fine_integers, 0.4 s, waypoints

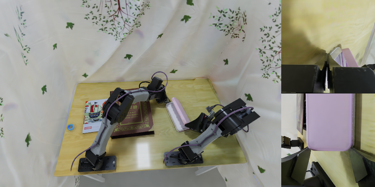R 163 -298 53, 57 73 -37, 12 -52 -84, 82. L 363 -212 18, 26 -69 -68, -6 -71 70, 0. Camera -169 -17 908, 56 -1 -83, -6 -100 -3
16330,-29778,5307,-20070,2299,-7123,8194,36334,-21218,1833,23375,634,3434,0

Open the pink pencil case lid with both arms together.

16821,-29514,6346,-19409,2871,-7158,8022,36628,-21259,1616,23806,2845,5784,0
